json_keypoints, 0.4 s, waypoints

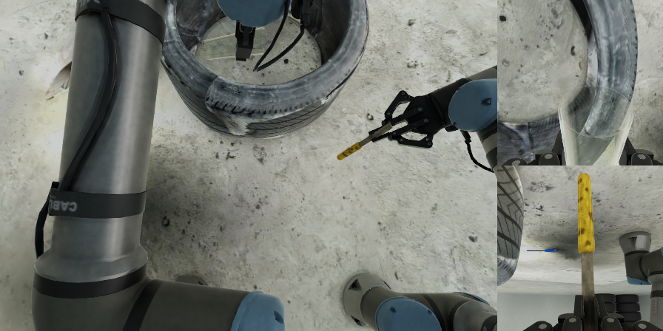R 418 -192 325, -27 82 -50, -95 -30 1, 12. L 594 97 391, 1 12 -99, -100 6 0, 46. Camera 237 88 852, 22 0 -98, -1 -100 0
{"right": {"points": [450.1, -291.2, 385.4, 433.4, -187.5, 325.2, 402.6, -197.4, 325.4]}, "left": {"points": [593.3, 81.7, 510.2, 561.2, 98.7, 391.1, 627.2, 94.5, 391.1]}}

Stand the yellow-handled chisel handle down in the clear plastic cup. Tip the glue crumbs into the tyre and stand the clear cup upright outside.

{"right": {"points": [450.1, -291.3, 385.4, 427.6, -189.5, 325.2, 408.5, -195.6, 325.4]}, "left": {"points": [483.7, 98.0, 478.0, 469.3, 60.0, 364.3, 495.6, 59.4, 364.2]}}
